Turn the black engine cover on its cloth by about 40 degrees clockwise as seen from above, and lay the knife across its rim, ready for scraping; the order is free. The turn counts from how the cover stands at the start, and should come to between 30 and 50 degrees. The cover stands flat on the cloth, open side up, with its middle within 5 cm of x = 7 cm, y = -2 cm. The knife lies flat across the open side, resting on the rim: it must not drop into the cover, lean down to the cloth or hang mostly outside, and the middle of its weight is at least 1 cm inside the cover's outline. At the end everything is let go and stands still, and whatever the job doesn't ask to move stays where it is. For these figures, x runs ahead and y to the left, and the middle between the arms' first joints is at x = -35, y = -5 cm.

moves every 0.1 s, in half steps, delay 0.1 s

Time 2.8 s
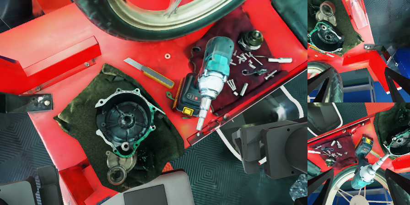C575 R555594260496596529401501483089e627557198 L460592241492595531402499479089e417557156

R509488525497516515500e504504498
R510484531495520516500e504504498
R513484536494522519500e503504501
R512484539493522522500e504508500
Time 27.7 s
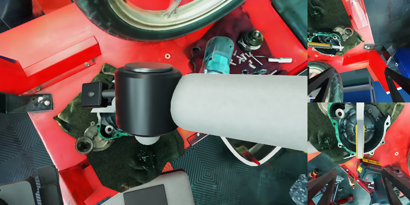C575 R506617277505599510500490599078e567530243 L460592241492595531402499479089e417557156

hold
hold
hold
hold
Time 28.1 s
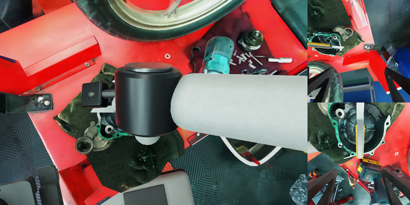C575 R506617277505599510500490600078e567530243 L460592241492595531402499479089e417557156

hold
hold
hold
hold
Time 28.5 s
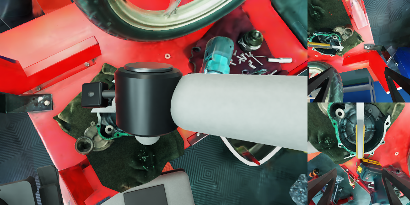C575 R506617277505599510500490600078e567530243 L460592241492595531402499479089e417557156

done
